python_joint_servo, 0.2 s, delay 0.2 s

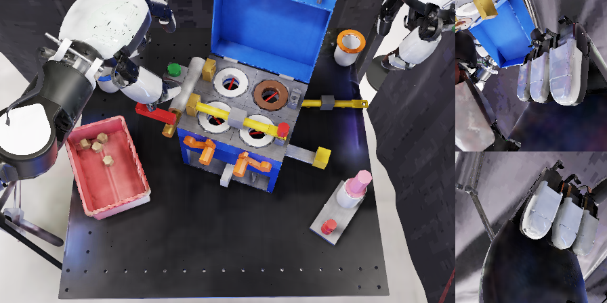R joints -14 -62 97 -140 15 95, 590 -265 133, -1 64 -76, -100 -1 0, 41, tips 31 104 73, 33 37 79, 25 75 6, 39 75 -6, 52 74 -22. L joints 13 -58 53 103 32 -61, 515 67 202, 22 -73 -64, 96 7 25, 70, tips 21 -116 72, 19 -21 75, 23 -72 9, 39 -70 -3, 56 -67 -12. Camera 149 -8 721, 40 -1 -92, 0 -100 1
right.servo_j([-0.244, -1.083, 1.691, -2.445, 0.253, 1.656])
right.gripper.move(0.041)
right.move_thumb(0.031, 0.104, 0.073)
right.move_index(0.033, 0.037, 0.079)
right.move_middle(0.025, 0.075, 0.006)
right.move_ring(0.039, 0.075, -0.006)
right.move_little(0.052, 0.074, -0.022)
left.servo_j([0.227, -1.020, 0.924, 1.798, 0.560, -1.067])
left.gripper.move(0.070)
left.move_thumb(0.021, -0.116, 0.072)
left.move_index(0.019, -0.021, 0.075)
left.move_middle(0.023, -0.072, 0.009)
left.move_ring(0.039, -0.070, -0.003)
left.move_little(0.056, -0.067, -0.012)

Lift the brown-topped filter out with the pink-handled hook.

right.gripper.move(0.046)
right.move_thumb(0.032, 0.103, 0.073)
right.move_index(0.033, 0.038, 0.079)
left.servo_j([0.174, -1.128, 0.863, 1.674, 0.622, -0.862])
left.gripper.move(0.075)
left.move_thumb(0.021, -0.115, 0.072)
left.move_index(0.019, -0.022, 0.075)
